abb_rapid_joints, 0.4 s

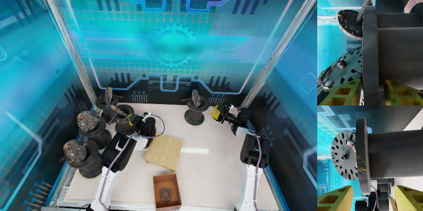R joints -15 149 108 36 -74 89, 612 -300 144, 51 86 -1, -4 1 -100, 43. L joints -25 132 77 52 -83 89, 505 248 156, 54 84 0, -2 1 -100, 26. Camera -59 43 895, 68 3 -73, 5 -100 1
T_ROB_R: MoveAbsJ [-14.9,148.6,108.4,36.2,-74.1,88.6], vmax, fine, tool0;
T_ROB_R: g_MoveTo 42.9;
T_ROB_L: MoveAbsJ [-25.1,131.7,76.9,51.8,-83.1,88.6], vmax, fine, tool0;
T_ROB_L: g_MoveTo 26.1;

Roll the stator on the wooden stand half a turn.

T_ROB_R: MoveAbsJ [-14.8,148.0,108.3,35.5,-73.7,88.3], vmax, fine, tool0;
T_ROB_R: g_MoveTo 41.4;
T_ROB_L: MoveAbsJ [-24.9,131.8,77.6,50.3,-83.1,87.0], vmax, fine, tool0;
T_ROB_L: g_MoveTo 25.6;
